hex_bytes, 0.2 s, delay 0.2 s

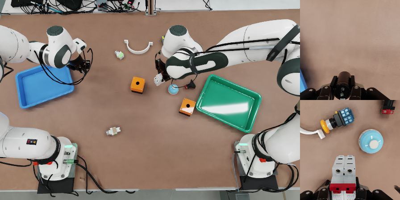R 52 917 477, -14 99 -8, 53 0 -85, 37. L -426 970 555, 0 100 0, 99 0 11, 28. Camera 1036, -1 94 35, 100 1 0

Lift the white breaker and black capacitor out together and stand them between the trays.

8218048AF800800800FF88007FF85E800800800FFD
